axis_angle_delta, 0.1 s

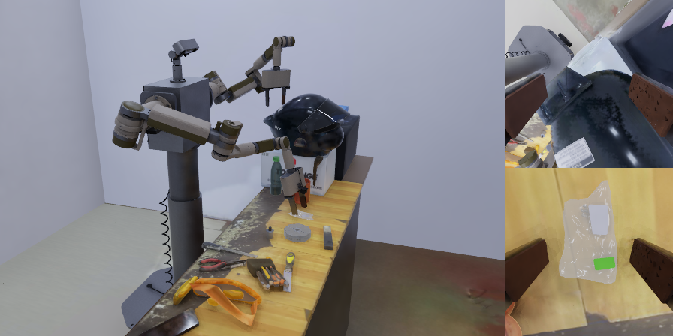R 529 64 34, 26 -5 -96, -20 -98 0, 83. L 289 470 406, -1 0 -100, 69 72 -1, 84. Camera 935 -1682 872, -32 88 -34, 94 34 0

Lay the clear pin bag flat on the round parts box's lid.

right position: -0.1 0.0 -1.4; rotation: -0.17 0.56 0.81 0.2; gripper: 8.4
left position: 0.0 0.0 0.0; rotation: -0.70 -0.21 0.69 0.1
